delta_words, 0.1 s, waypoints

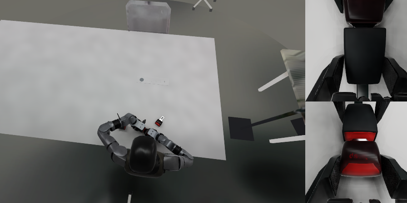R -24 1051 166, -70 58 43, 52 -1 86, 50. L -85 1049 202, 35 91 -22, -52 -1 -85, 49. Camera 1066, 1 93 38, 100 -1 0

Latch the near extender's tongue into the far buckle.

R left 7 down 2 away 4 tipnear 1 close 42 L right 1 down 1 near 1 cw 1 tipright 1 close 43
